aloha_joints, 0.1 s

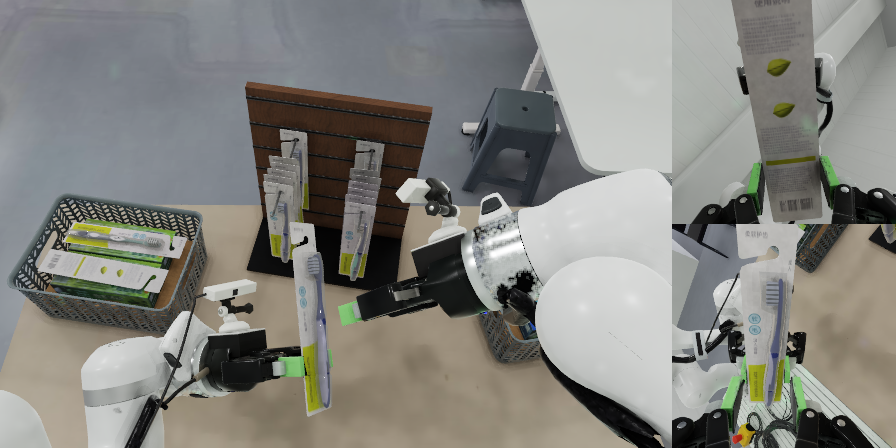R joints 42 -21 -14 -119 43 119 -8, 419 -48 399, 5 76 -65, 43 -61 -67, 40. L joints 5 8 -24 -137 -113 68 86, 383 8 332, -21 -79 57, -43 60 68, 50. Camera 146 5 956, 59 -4 -81, -2 -100 3
[0.080, 0.133, -0.417, -2.388, -1.966, 1.191, 1.505, 0.61, 0.729, -0.368, -0.248, -2.070, 0.745, 2.069, -0.144, 0.49]

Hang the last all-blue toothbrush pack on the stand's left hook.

[0.080, 0.133, -0.417, -2.388, -1.966, 1.191, 1.505, 0.12, 0.745, -0.336, -0.242, -2.074, 0.765, 2.110, -0.160, 0.49]
